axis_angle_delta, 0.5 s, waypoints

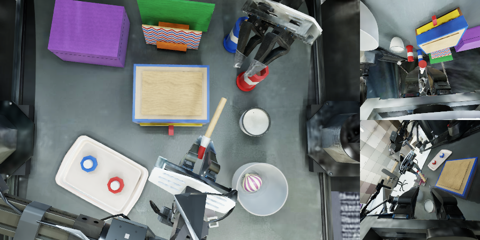R 131 -133 260, -77 54 -35, 61 43 -67, 25. L -10 -65 208, 70 -24 -67, 40 91 8, 16. Camera -5 -1 700, 8 -3 -100, 0 -100 3

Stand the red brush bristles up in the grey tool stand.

right position: 0.2 0.1 -0.1; rotation: -0.90 0.14 -0.40 0.4; gripper: 2.5
left position: -7.6 0.6 0.5; rotation: 0.16 0.97 0.20 38.7; gripper: 0.0
